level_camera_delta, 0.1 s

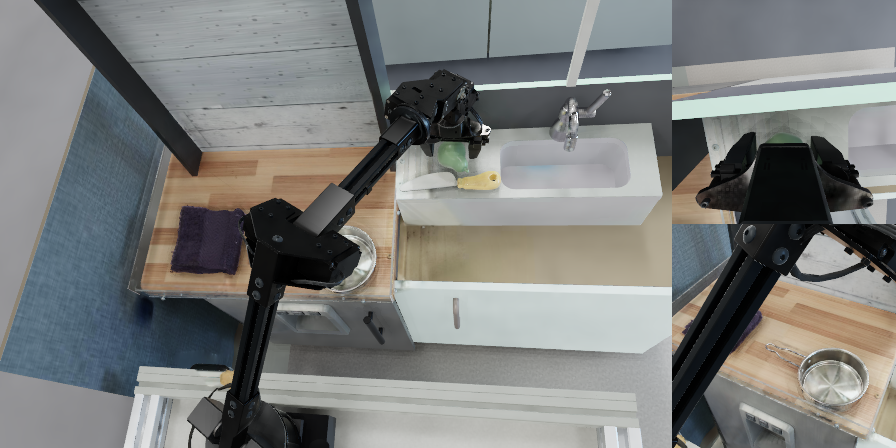R 17 674 406, 1 100 9, 98 0 -18, 52. Camera 703, -20 89 41, 98 22 0

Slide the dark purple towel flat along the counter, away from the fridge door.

R500499500500500501501
